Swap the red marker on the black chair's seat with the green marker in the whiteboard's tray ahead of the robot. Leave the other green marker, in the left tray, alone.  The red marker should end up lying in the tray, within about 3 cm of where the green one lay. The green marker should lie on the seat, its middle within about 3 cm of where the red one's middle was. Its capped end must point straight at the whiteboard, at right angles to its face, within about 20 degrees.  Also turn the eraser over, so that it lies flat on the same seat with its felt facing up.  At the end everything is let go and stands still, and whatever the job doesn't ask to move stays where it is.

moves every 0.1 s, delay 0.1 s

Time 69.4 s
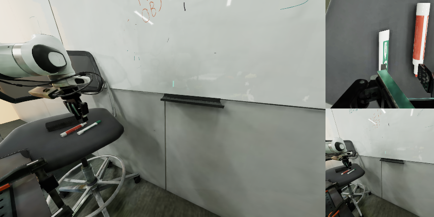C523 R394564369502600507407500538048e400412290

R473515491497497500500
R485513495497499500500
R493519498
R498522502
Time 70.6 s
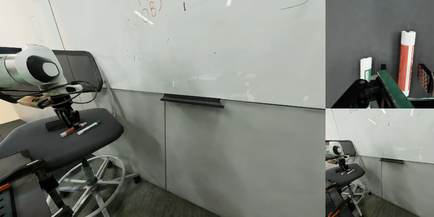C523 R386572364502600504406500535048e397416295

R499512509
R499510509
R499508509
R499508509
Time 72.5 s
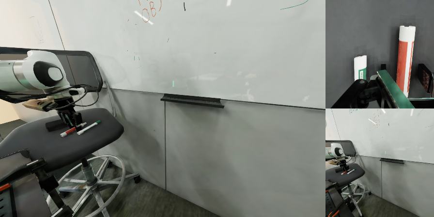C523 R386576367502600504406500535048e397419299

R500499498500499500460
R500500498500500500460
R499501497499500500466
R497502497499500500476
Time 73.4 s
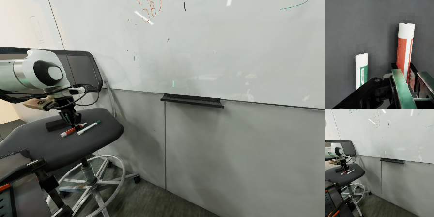C523 R386575367502600504406500535018e397419298

R499502497
R499502497
R500487498
R500473498
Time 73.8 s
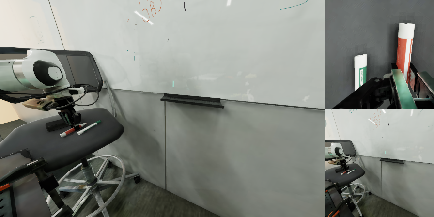C523 R386575367502600504406500535018e397418298

R505462498500498500490
R511452501501497499490
R527452503502494498490
R539456503503492497490
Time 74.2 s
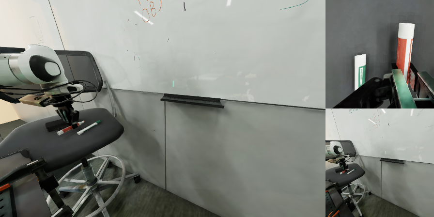C523 R385571366501600502406500534018e398416295

R548464503503489497490
R552470502503488496490
R554474502502487496490
R554475503503487495490
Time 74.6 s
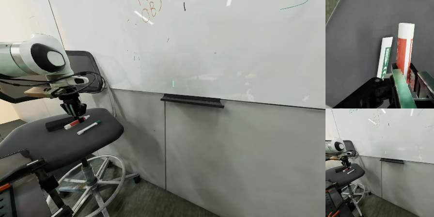C523 R397564367503600504403502524018e402412289

R555474504503486495490
R555474504503486495490
R555473504503486495490
R555473504503486494490
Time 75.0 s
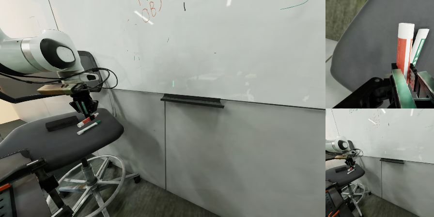C523 R411561367505600505401504512018e406411286

R555473504503485494490
R555473505503485494490
R555473505503486495490
R556473507503486495490
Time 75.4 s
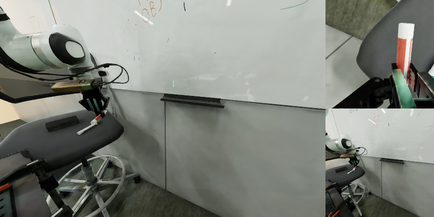C523 R425558367507600507400508499018e409410283

R556472508504486494490
R556473509504486494490
R556473510504486494490
R556473510504485494490
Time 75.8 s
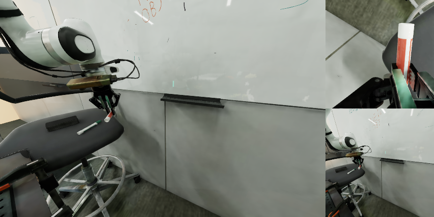C523 R439554366510599508402511486018e412409281

R557473511504485495490
R557473511504486495490
R557473511505486495490
R556474511505486495490
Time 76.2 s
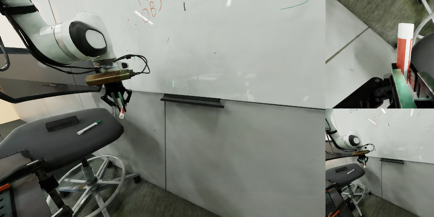C523 R453551367512599511405514472019e415409280

R555475511504486495490
R555476512504487495490
R555477513504487495490
R555478514504486495490
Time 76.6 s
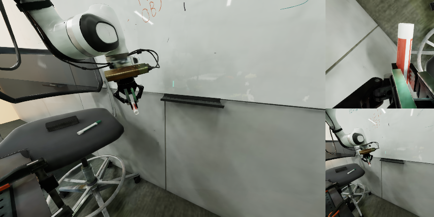C523 R467546367513598514410518460019e418409278

R555479514504486495490
R556479513504486495490
R557479513504486495490
R557479513504487495490
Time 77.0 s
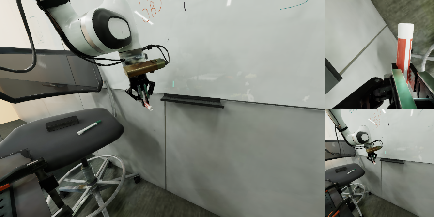C523 R481543367514597517417521449018e422410278

R558479513504487495490
R557479513503486495490
R557479512503486496490
R557479512503486496490
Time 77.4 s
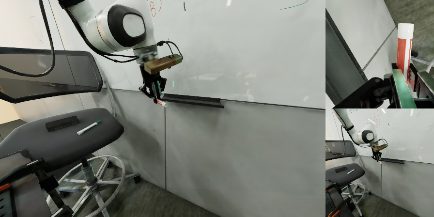C523 R495540368515597521425525439018e427412278

R558479511503487496490
R558478511502487495490
R558478511502486495490
R558478511502486495490
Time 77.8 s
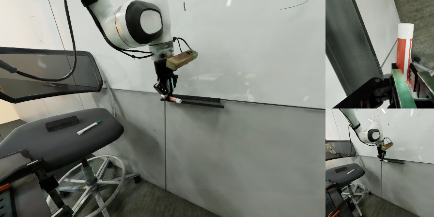C523 R509537369515596524434528430018e433415278

R558478511503486496490
R559478510503486496490
R559479510503487496490
R559479510503487495490
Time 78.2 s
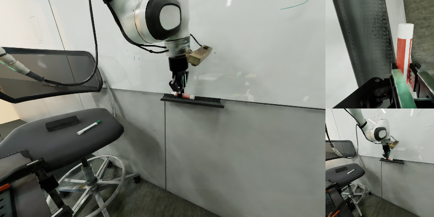C523 R522534370515595527445531422018e439419278

R554483510503488495490
R550487511503489496490
R542494510502491497490
R536499510502492497490
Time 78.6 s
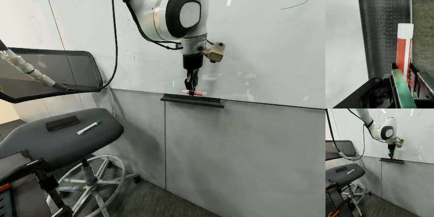C523 R535532370515594530455533417018e446423278

R529506510502494497490
R523509509502496498490
R519506508502497498490
R517503506502498497490
